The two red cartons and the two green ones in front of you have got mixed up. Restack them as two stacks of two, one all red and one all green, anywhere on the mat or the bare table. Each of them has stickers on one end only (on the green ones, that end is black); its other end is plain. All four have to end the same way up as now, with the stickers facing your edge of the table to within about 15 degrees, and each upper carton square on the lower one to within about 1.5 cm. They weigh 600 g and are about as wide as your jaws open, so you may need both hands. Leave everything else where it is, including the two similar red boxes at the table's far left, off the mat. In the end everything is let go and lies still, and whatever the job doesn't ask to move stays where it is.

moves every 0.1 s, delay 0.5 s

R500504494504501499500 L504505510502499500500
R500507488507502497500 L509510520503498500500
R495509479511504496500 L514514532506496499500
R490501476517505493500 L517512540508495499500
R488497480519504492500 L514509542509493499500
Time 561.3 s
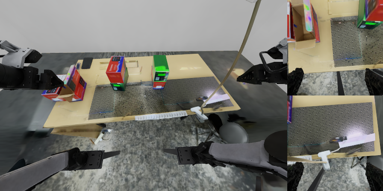C558 R613567313501586550600499500094 L405566305497588548600503501094

R480494486519505493500 L513508545510492499500
R474494491518505494500 L514507547511492498500
R468495491518507495500 L516507548511492498500
R473493495515505496500 L512504540510493498500
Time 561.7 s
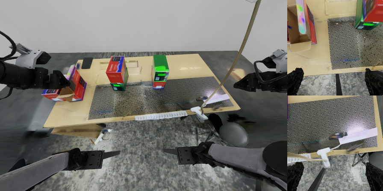C558 R613574307503586551600499496094 L409570309498588548600502501094

R472490500513507497500 L513503541511492498500
R472490505511508499500 L514502542511492498500
R465493506510509500500 L519504547512492498500
R477492502509511500500 L515504540510493499500
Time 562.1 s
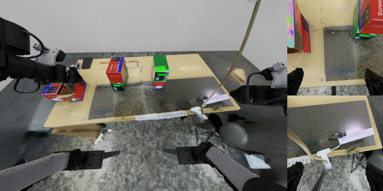C558 R606577300512578562599493490094 L415574321498585553600500504094

R482491506509514500500 L514501540511493498500
R483493512508515501500 L514499542512492498500
R475494517508514502500 L518499547513492497500
R486493514508515502500 L516497541512494498500
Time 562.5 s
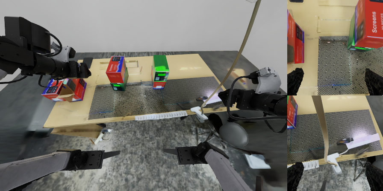C558 R592576299512570570599492491094 L420577331497581559600498508094

R491493519508516502500 L516492543513493497500
R489495524507516502500 L516484545516493497500
R479496529507513502500 L520481551517493496500
R485494525507511502500 L517481544516494496500
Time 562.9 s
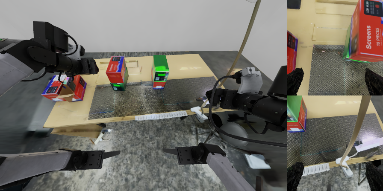C558 R579576301511567573599493491094 L425580342496577563599496512094

R488488527509511503500 L517484544516493496500
R486482531511510504500 L517486545515493496500
R479478535513508505500 L521488550516493496500
R482476531513507505500 L518489542514494496500
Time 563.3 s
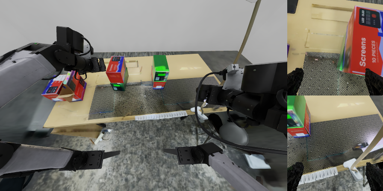C558 R570577306514567573599495486094 L431584352494574567599494515094

R484476534513507505500 L517491540515493496500
R484477538512507505500 L517490542517492496500
R480480544511506506500 L520491548519491495500
R484481535510505505500 L516490539517492495500
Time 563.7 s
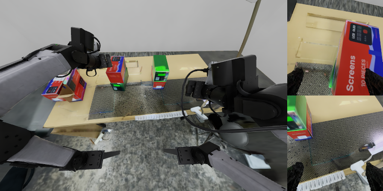C558 R565581312517568571598494481094 L436584361494569572598491518094

R486482535510504506500 L509487527514494496500
R486481539511503506500 L502479517511495497500
R483483546510503506500 L500477513510496497500
R487485538509503506500 L501480511508497498500
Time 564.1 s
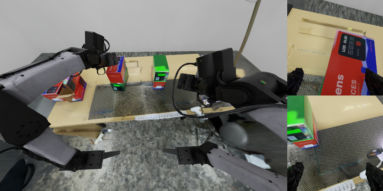C558 R557581323518566573598498478094 L442588373492562578597487521094

R487485539509502507500 L501482510508497498500
R487485541509502507500 L501483510507497498500
R485485549509502508500 L501483510507497498500
R487487540508501507500 L501484509507498498500
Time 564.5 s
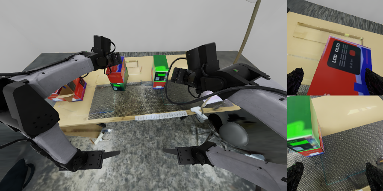C558 R552582334517565574597501477094 L445590379490558581596484523094

R488488539508501507500 L501484509507498498500
R488486542508502507500 L501484509507498498500
R486486550509502507500 L501485509506498499500
R489488541508502506500 L501485508506498499500
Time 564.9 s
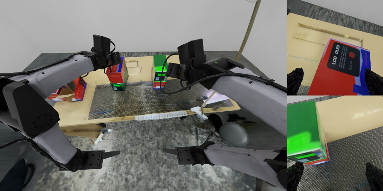C558 R548584344516563576597504476094 L445590379490557582596483524094

R490490539507502505500 L501485508506498499500
R489489541508502505500 L501485508506498499500
R487488547509502506500 L501485508506498499500
R489490539508502505500 L501485508506498499500
